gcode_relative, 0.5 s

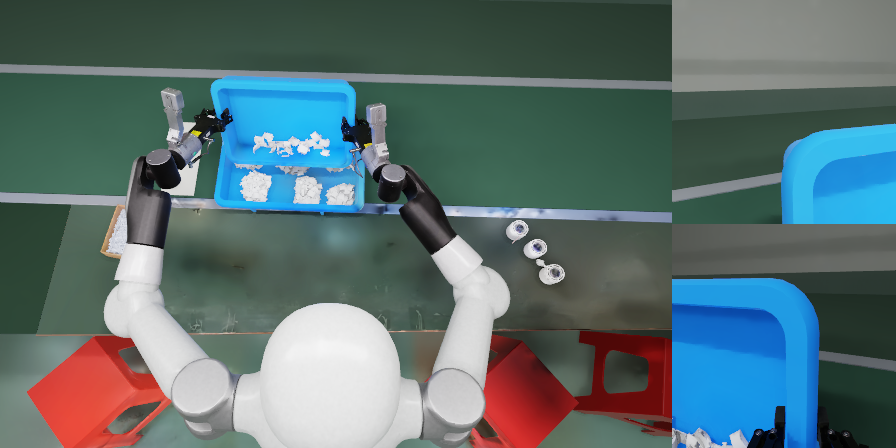R 718 -27 282, 88 40 -26, 37 -92 -16, 25. L 726 337 293, 89 -33 -33, -30 -94 13, 24. Camera 75 -13 1246, 33 1 -94, 4 -100 0

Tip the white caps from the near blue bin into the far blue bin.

T1 G91 G1 X-7.3 Y-0.3 Z4.0 A0.3 B-21.3 C-0.2 S0.0
T2 G91 G1 X-11.1 Y-0.4 Z4.8 A0.0 B-21.4 C-0.1 S0.0
